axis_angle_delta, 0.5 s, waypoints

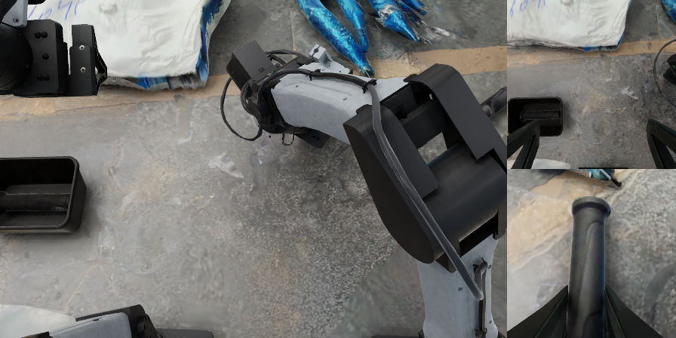R 387 -50 20, 44 -36 -82, -59 -81 4, 31. L 281 257 306, 47 0 -88, 1 -100 1, 98. Camera -1 -4 690, 39 9 -91, 4 -100 -8

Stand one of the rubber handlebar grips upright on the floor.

right position: -2.3 5.8 6.9; rotation: 0.73 0.61 -0.30 28.7; gripper: 1.5
